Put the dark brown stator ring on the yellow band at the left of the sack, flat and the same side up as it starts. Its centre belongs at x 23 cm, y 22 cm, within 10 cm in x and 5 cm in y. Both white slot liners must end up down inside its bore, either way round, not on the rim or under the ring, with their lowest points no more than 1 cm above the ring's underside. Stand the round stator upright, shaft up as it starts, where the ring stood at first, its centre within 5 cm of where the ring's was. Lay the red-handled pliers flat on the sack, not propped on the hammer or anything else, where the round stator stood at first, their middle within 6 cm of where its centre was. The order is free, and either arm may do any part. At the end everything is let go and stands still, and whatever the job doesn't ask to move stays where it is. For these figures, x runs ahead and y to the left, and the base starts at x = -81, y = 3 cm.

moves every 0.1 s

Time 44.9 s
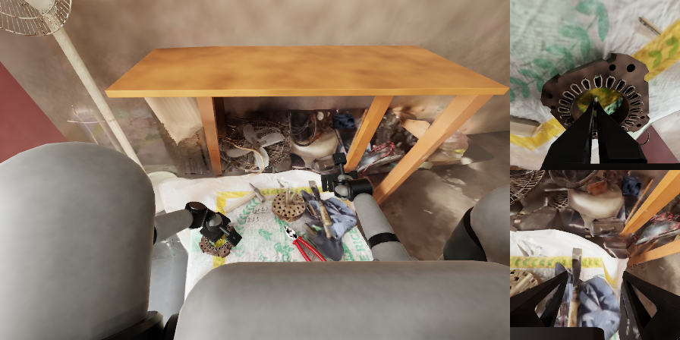C546 R583655386510566575598482503089e574603268 L464689336500600500444500417004e433578277

hold
hold
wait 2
L500500499500499500514
L500500499500499500510
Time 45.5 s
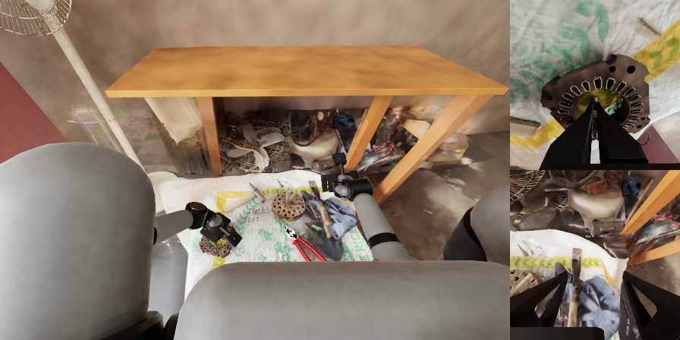C546 R583655386510566575598482503089e574603268 L464689336500600500443500418009e433578277

L499500499500499500508
hold
hold
hold
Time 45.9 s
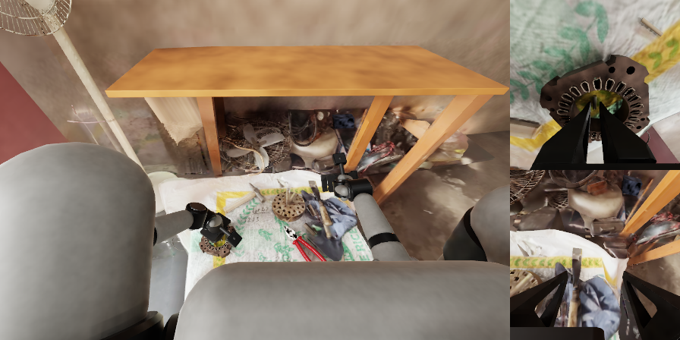C546 R583655386510566575598482503089e574603268 L464689336500600500444500417014e433577277

L499488501
L500476501
L504468495
L507464492500501501500
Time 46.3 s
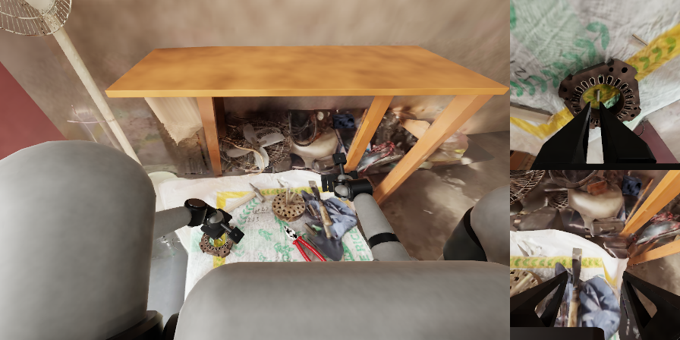C546 R583655386510566575598482503089e574603268 L467680335502600501444502417014e429574275

L528477478500510501500
L542490469500518501500
L553498461499522501500
L557497463499523500500
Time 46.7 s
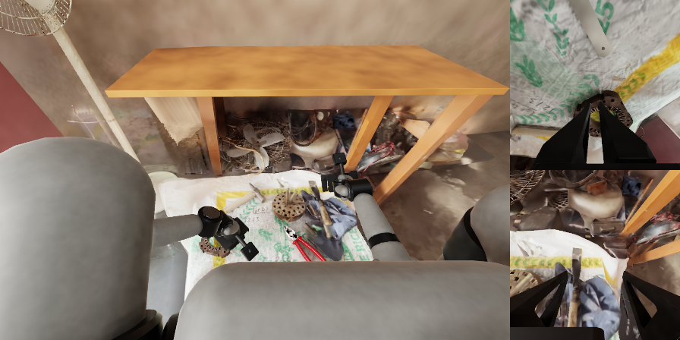C546 R583655386510566575598482503089e574603268 L484677322501600500426501433014e428572275

L557496466500523500500
L556496467501523500500
L557496466501523500500
L558496465500523500500
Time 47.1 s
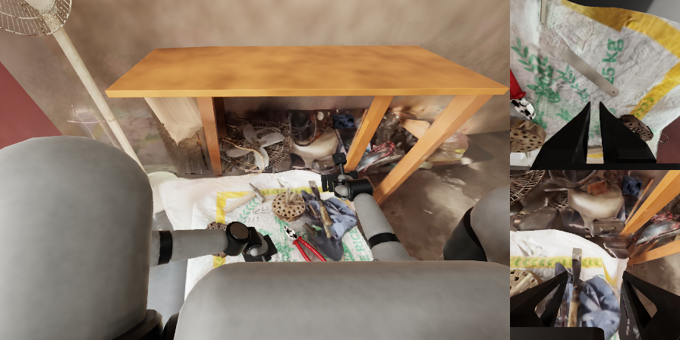C546 R583655386510566575598482503089e574603268 L506676307501600500409501459014e435577277

L559496465500523500500
L559497465500523500500
L554502465500520500500
L551507465500517500500
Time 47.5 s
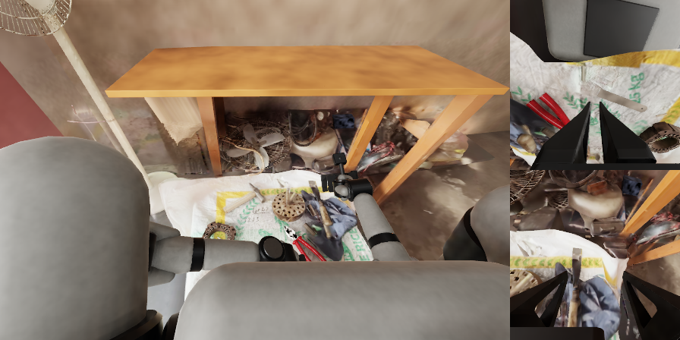C546 R583655386510566575598482503089e574603268 L529676294502600501401502486014e447584280

L532517478500510501500
L516525489500504501500
L502519497
L499507498
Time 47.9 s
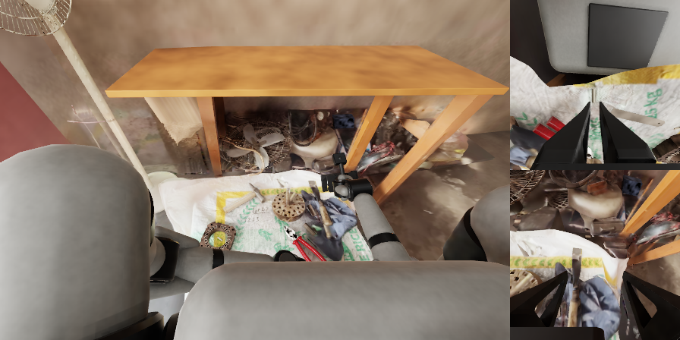C546 R583655386510566575598482503089e574603268 L533684289499600500400499491014e454589279

L502499501
L502499501
hold
hold
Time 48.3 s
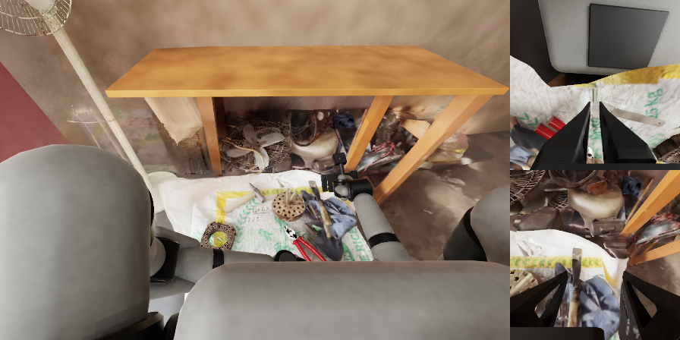C546 R583655386510566575598482503089e574603268 L534683289499600500400499492014e455589279

hold
L501506501500499499517
L501513502499498499517
L500516500499498500511
